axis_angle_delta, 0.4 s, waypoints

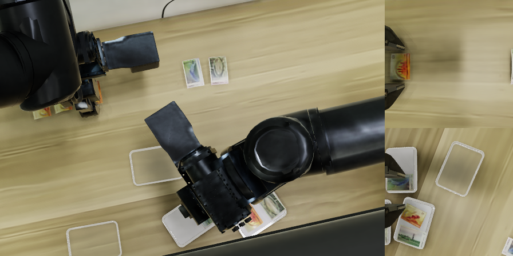R 198 -7 48, 0 1 -100, 37 -93 -1, 38. L 410 152 16, 0 0 -100, -100 -1 0, 49. Camera 158 25 897, 18 -4 -98, -20 -98 0

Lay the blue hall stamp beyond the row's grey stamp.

right position: -1.7 1.7 -1.0; rotation: -0.21 -0.02 0.98 0.6; gripper: 3.8
left position: 0.2 0.0 2.7; rotation: -0.39 -0.91 -0.11 0.3
